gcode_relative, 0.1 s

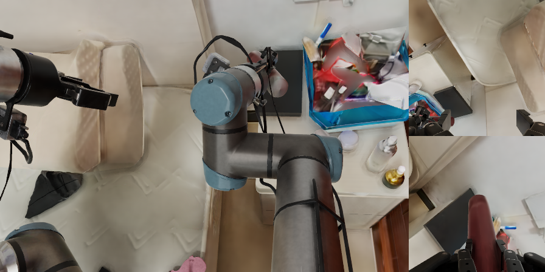R 643 100 742, 72 9 -69, 69 -26 68, 35. L 376 304 910, 49 -2 -87, 1 100 -2, 87. Camera 218 -119 1356, 32 38 -87, 50 -85 -19

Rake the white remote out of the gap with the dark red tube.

T1 G91 G1 X-12.1 Y-7.0 Z-0.5 A-1.7 B0.9 C1.5 S0.1
